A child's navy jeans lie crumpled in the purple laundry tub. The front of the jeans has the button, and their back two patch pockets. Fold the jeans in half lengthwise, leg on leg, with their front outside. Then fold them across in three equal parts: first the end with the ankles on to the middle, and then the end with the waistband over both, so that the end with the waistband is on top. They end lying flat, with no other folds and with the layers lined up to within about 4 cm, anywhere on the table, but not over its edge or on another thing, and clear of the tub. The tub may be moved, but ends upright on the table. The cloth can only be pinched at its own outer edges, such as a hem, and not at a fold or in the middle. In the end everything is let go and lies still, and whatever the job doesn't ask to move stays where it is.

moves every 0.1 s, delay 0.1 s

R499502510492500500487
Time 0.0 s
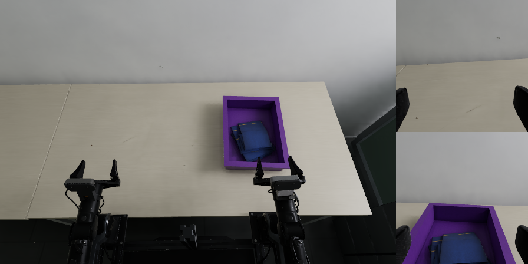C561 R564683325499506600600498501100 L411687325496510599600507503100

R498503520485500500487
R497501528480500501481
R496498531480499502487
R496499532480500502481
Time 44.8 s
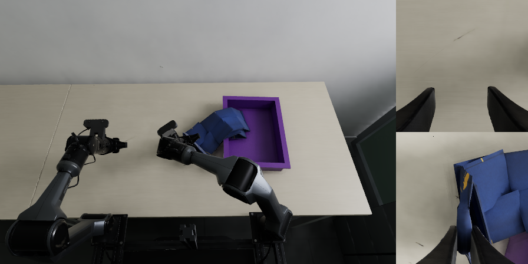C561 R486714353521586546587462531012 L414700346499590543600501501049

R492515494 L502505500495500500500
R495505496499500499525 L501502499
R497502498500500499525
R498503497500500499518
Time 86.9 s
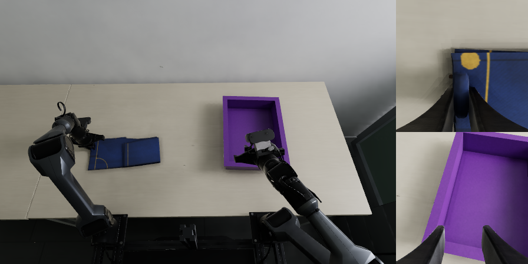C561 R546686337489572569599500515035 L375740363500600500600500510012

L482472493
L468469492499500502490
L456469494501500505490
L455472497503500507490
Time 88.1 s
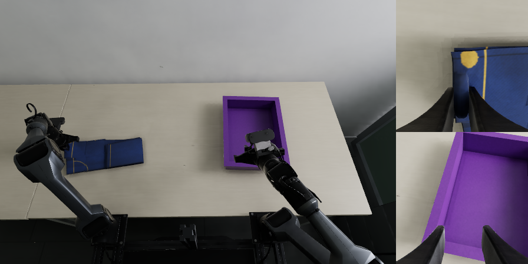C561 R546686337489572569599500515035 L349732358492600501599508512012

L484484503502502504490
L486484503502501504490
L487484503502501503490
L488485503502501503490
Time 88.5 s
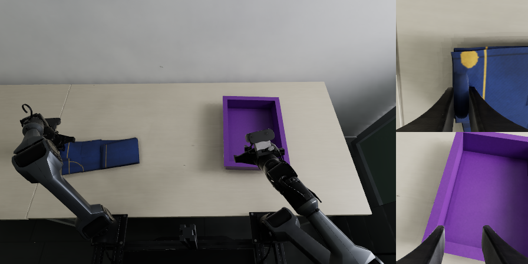C561 R546686337489572569599500515035 L344731358490599501599510511012

L488485503502502503490
L490485504502502504490
L492485504501501503490
L494485505501501503490
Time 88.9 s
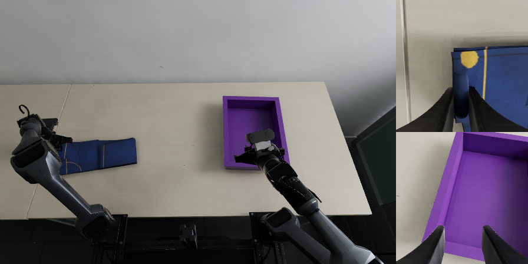C561 R546686337489572569599500515035 L342731357489599501599511511012

L495485505501501503490
L496486504502501502490
L497486504
L497486504
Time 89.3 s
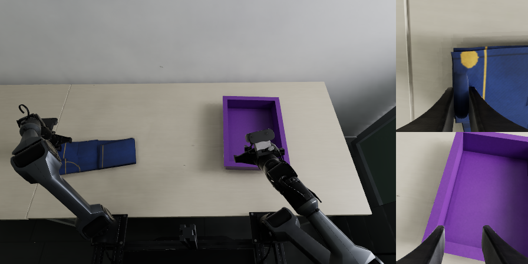C561 R546686337489572569599500515035 L341731358488599501599512511012

L498487504
L499489503
L499492502
L500495502
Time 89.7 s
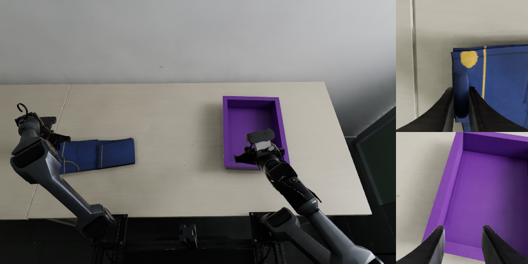C561 R546686337489572569599500515035 L341729358487599502599513510012

L500498501
hold
hold
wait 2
L512482502501501506490
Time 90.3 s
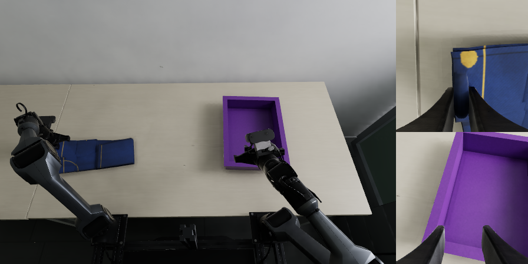C561 R546686337489572569599500515035 L340728358487599503599513510012

L523464503503502512490
L534454505505502517490
L540454508506502519490
L540465507505502518490
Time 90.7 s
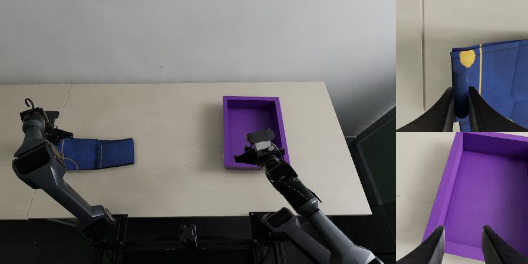C561 R546686337489572569599500515035 L348716359474596507596525508012

L539474506504501516490
L535481505504501513490
L536486505504501513490
L539490505504502513490
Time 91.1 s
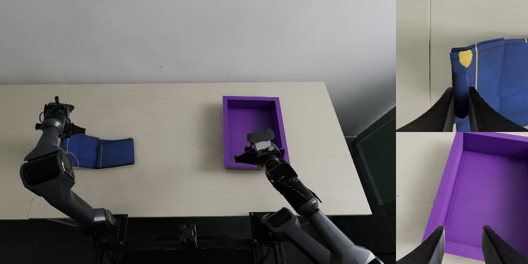C561 R546686337489572569599500515035 L361705361458590512591542507012

L539492505503502513490
L540497505502502513490
L540500503502501513490
L539503502502500513490
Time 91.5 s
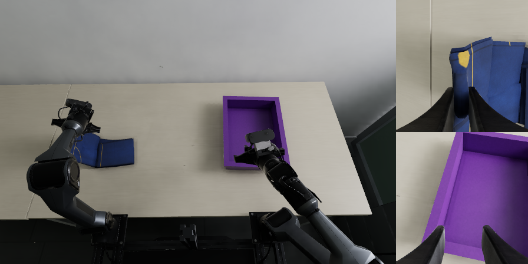C561 R546686337489572569599500515035 L374702364446582518584554506012

L539507501501500512490
L539511502501500512490
L537516502500500512490
L536523501499500511490
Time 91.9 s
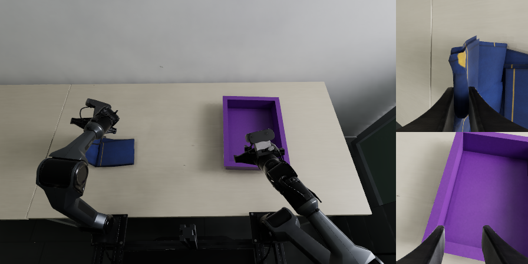C561 R546686337489572569599500515035 L388702365436574522576564506012

L535527501498499510490
L532528500498499508490
L528531499498499506490
L524529500499499503490
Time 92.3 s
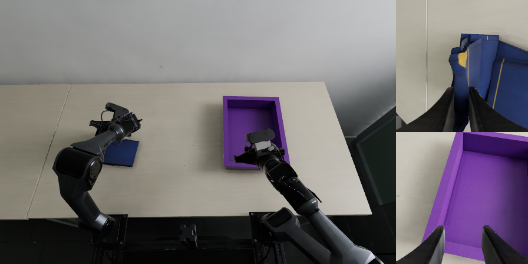C561 R546686337489572569599500515035 L400709366429567522570572505012

L521527501
L514522500
L511519500
L510518499
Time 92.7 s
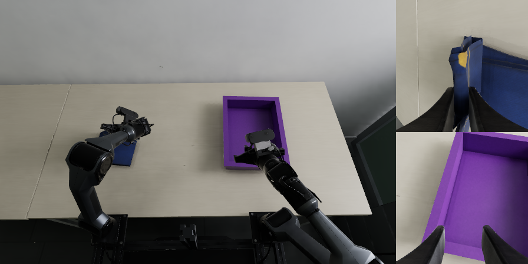C561 R546686337489572569599500515035 L406715367428566522568573505012

L509517499
L509516499
L508515499499499501490
L507515499
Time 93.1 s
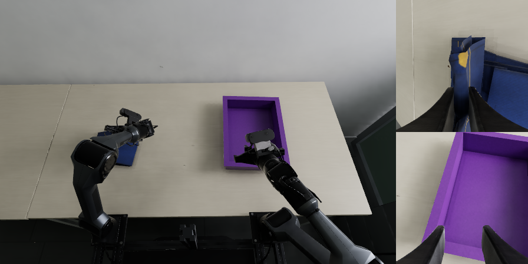C561 R546686337489572569599500515035 L408719367428566522568573505012

L507515499
L506515498
L505514498
L503513498
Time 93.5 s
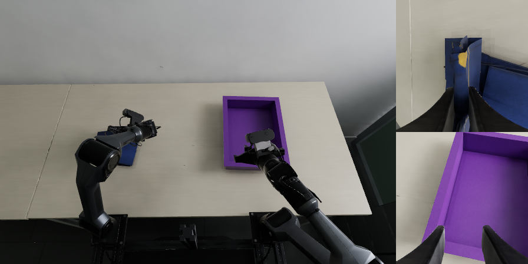C561 R546686337489572569599500515035 L410720367427565522567574505012

L502512498
L502512498499499500526
L502511498499499500526
L502511497499499500518
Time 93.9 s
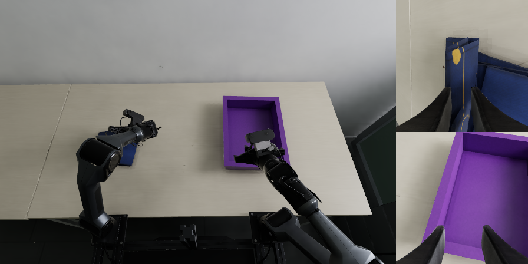C561 R546686337489572569599500515035 L410721367427565522567574505018

L501506498
L500503498
L499501498
hold
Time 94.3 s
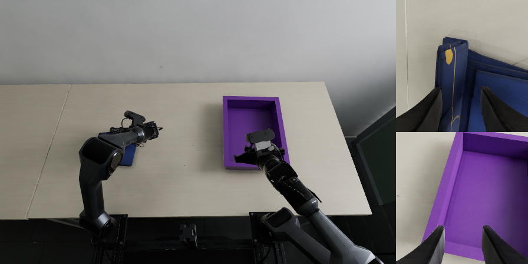C561 R546686337489572569599500515035 L411723367427565521567574505036

hold
hold
hold
hold
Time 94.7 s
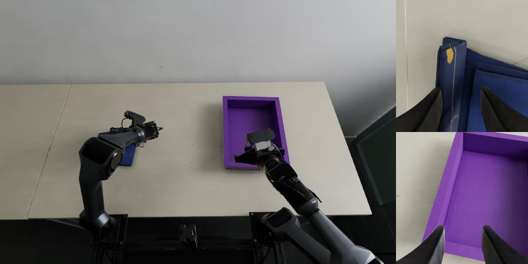C561 R546686337489572569599500515035 L411723367427565521567574505036

hold
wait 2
L509489495501501497500
L517478492503503494500
L513472488503502491500
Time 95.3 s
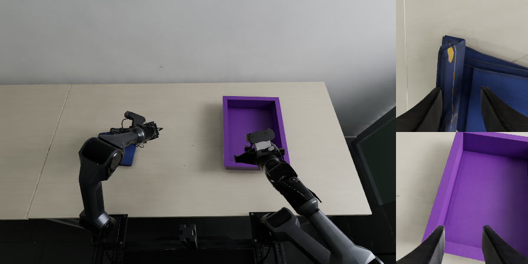C561 R546686337489572569599500515035 L412723366428566521568573505036

L505471488503500488500
L495473487503499485508
L489476488504500483508
L485477489505500481507
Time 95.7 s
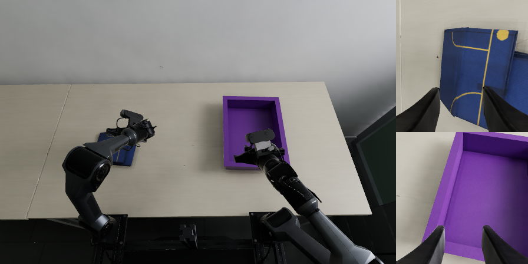C561 R546686337489572569599500515035 L414714361437574523577563507042

L485478490506501480500
L486478490507502480505
L486477490507503480500
L486476490507503480506
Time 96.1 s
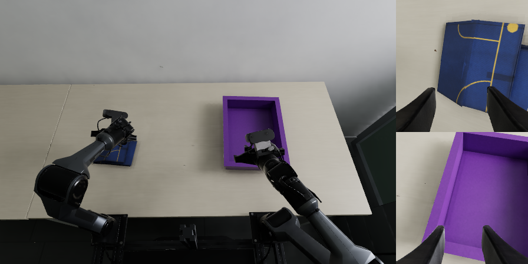C561 R546686337489572569599500515035 L408707356455585527589544511049

L487476491508503480500
L487476492508503480505
L487476492508503480500
L487475491508504480505
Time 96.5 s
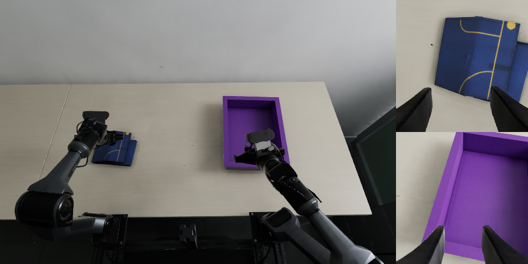C561 R546686337489572569599500515035 L402700352474592531597523513056

L488475491508504479500
L493480497507504486500
L497485501506503493500
L500489504505502498500
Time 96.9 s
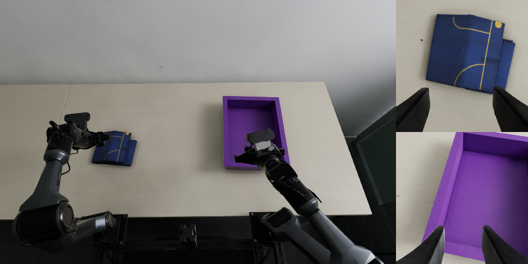C561 R546686337489572569599500515035 L399696348495594535599501511060

L498490505504501500500
L498491504503501501500
L497491504503500501500
L498492504503500501500
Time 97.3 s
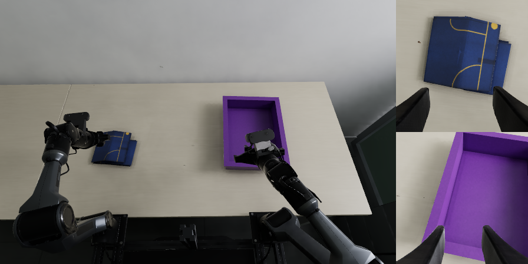C561 R546686337489572569599500515035 L399695348497593536599500510060

L498495502
L499497501
hold
hold
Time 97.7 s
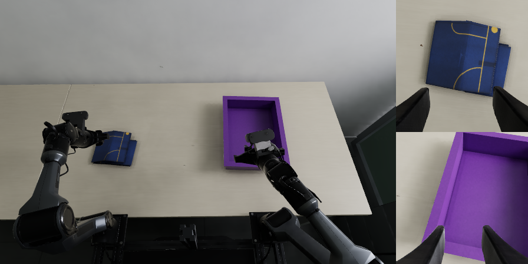C561 R546686337489572569599500515035 L399694349496592538599500510060

hold
hold
L500513507495501500486
L499527514490502499486
L498537518486503499492
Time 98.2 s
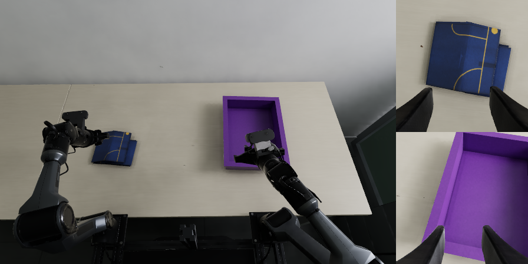C561 R546686337489572569599500515035 L398695350496593537599500510050

L498543518484504499483
L499543519484505500484
L499542517484505500492
L499543516483505500484
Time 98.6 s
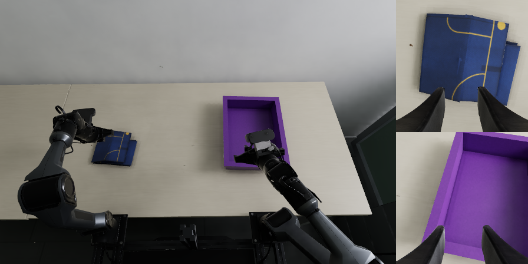C561 R546686337489572569599500515035 L398705356499597524600499509031

L499543515482505500484
L500542514482505500492
L500540509485504500500
L500538504489503500500
